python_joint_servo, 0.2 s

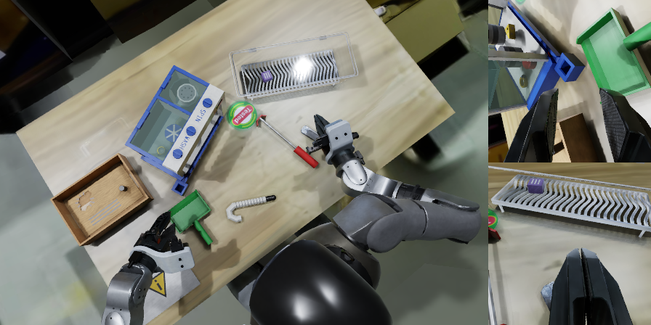R joints 47 -43 6 -36 39 -14 -38, 169 -295 57, 85 -42 -32, -43 -90 4, 0. L joints -41 76 -41 -9 1 -28 -43, 262 92 83, 24 -69 -68, -56 47 -68, 31. Camera 149 -13 835, 10 -12 -99, -76 -65 0
right.servo_j([0.825, -0.743, 0.097, -0.630, 0.688, -0.251, -0.666])
right.gripper.move(0.000)
left.servo_j([-0.708, 1.332, -0.714, -0.163, 0.015, -0.486, -0.746])
left.gripper.move(0.031)

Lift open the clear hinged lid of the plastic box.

right.servo_j([0.732, -0.694, 0.129, -0.615, 0.645, -0.220, -0.733])
left.servo_j([-0.768, 1.303, -0.739, -0.082, 0.093, -0.692, -0.808])
left.gripper.move(0.032)
